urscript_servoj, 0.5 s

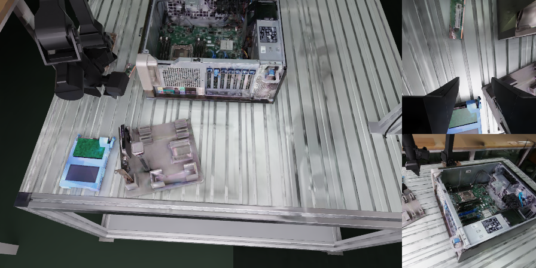R joints -38 83 60 -69 -10 -158, 196 -120 99, 7 16 -98, 87 48 14, 48. Camera 710 -277 749, -31 34 -89, 74 67 0
servoj([-0.6709, 1.4573, 1.0388, -1.2006, -0.1670, -2.7617])
rq_move(112)

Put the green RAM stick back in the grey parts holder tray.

servoj([-0.7823, 1.5353, 0.8378, -1.2603, -0.2270, -2.6112])
rq_move(110)
